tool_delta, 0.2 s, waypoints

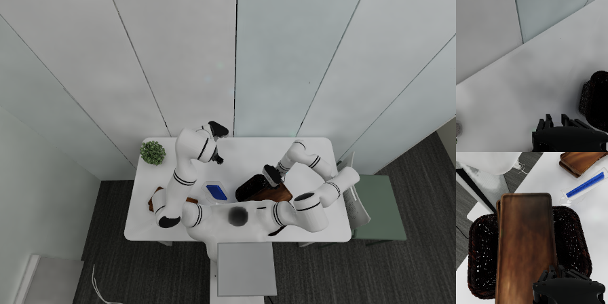R 187 1156 402, -25 96 -15, -52 0 85, 6. L -73 1047 498, 9 99 14, 83 0 -56, 18. Camera 1305, -1 89 46, 100 2 0

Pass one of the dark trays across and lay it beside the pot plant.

R500500498500500500494 L524514503497508516500
